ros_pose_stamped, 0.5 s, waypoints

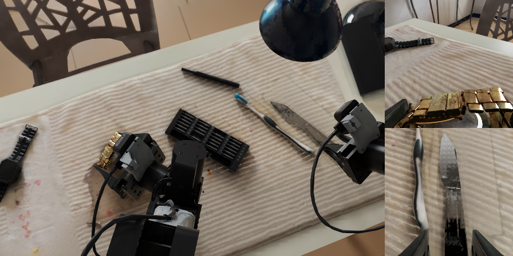R 282 -267 52, 61 27 -75, 40 -92 -1, 38. L 414 144 38, 76 60 -24, 62 -79 -3, 76. Camera 159 71 824, 30 -11 -95, -35 -94 0
right_pose: {position: {x: 0.2818, y: -0.2674, z: 0.0521}, orientation: {x: -0.915, y: -0.189, z: -0.347, w: 0.075}}
right_gripper: {position: 0.0383}
left_pose: {position: {x: 0.4137, y: 0.1440, z: 0.0379}, orientation: {x: -0.747, y: -0.247, z: -0.580, w: 0.212}}
left_gripper: {position: 0.0755}

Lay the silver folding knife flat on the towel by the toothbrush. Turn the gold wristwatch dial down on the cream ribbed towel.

right_pose: {position: {x: 0.2818, y: -0.2674, z: 0.0521}, orientation: {x: -0.916, y: -0.189, z: -0.346, w: 0.075}}
right_gripper: {position: 0.0380}
left_pose: {position: {x: 0.4127, y: 0.1454, z: 0.0373}, orientation: {x: -0.726, y: -0.262, z: -0.598, w: 0.217}}
left_gripper: {position: 0.0649}
